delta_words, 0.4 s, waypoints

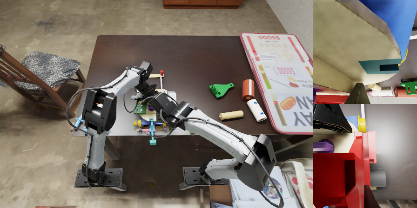R 56 679 355, -5 84 54, 100 4 3, 8. L 22 746 452, 56 82 -15, 21 3 98, 0. Camera 843, 1 86 51, 100 -2 0

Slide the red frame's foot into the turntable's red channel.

R right 5 down 3 near 6 tipnear 1 tipright 1 close 8
